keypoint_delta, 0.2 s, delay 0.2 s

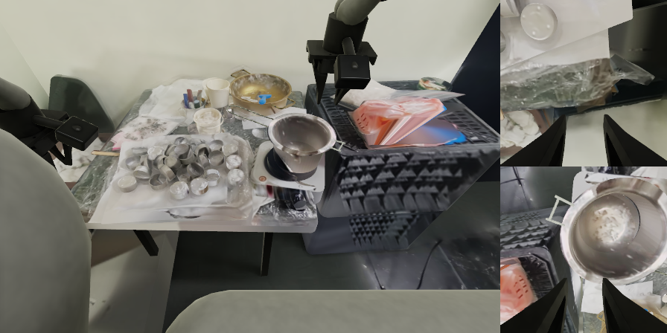R 146 240 415, 0 100 0, -100 0 8, 30. L -351 326 317, 0 100 0, -16 0 -99, 32. Base. Camera 450, 0 72 70, 100 0 0

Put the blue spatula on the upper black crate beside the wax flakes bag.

R500500500504500499496500500 L500500500499500496501500504 B520504500
